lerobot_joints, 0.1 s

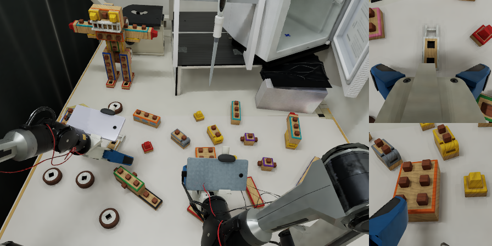R joints 86 89 -22 -78 66 -66, 250 -94 62, 87 9 -49, 2 -99 -14, 48. L joints -18 85 -41 12 21 128, 340 183 13, 52 -17 -84, -31 -95 0, 29. Camera -136 -16 705, 66 -5 -75, -3 -100 5
{"right_j1.pos": 86.5, "right_j2.pos": 88.8, "right_j3.pos": -21.7, "right_j4.pos": -78.2, "right_j5.pos": 65.6, "right_j6.pos": -66.1, "right_grip.pos": 34, "left_j1.pos": -17.8, "left_j2.pos": 85.3, "left_j3.pos": -40.7, "left_j4.pos": 12.2, "left_j5.pos": 21.3, "left_j6.pos": 128.2, "left_grip.pos": 20}

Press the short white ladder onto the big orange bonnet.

{"right_j1.pos": 85.7, "right_j2.pos": 86.5, "right_j3.pos": -27.1, "right_j4.pos": -79.0, "right_j5.pos": 64.5, "right_j6.pos": -67.8, "right_grip.pos": 33, "left_j1.pos": -17.8, "left_j2.pos": 85.3, "left_j3.pos": -40.7, "left_j4.pos": 12.2, "left_j5.pos": 21.3, "left_j6.pos": 128.2, "left_grip.pos": 0}
